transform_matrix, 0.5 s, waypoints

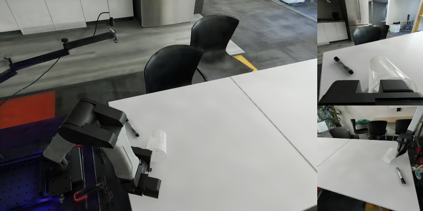R 321 -15 37, 54 83 -15, 84 -54 0, 6. Camera 211 -426 773, 25 64 -73, 94 -34 2
matrix: 0.084 0.840 0.536 0.321 0.122 -0.543 0.831 -0.015 0.989 -0.004 -0.148 0.037; gripper: 0.006

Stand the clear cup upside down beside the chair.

matrix: 0.085 0.840 0.536 0.321 0.126 -0.543 0.830 -0.015 0.988 -0.003 -0.152 0.033; gripper: 0.021
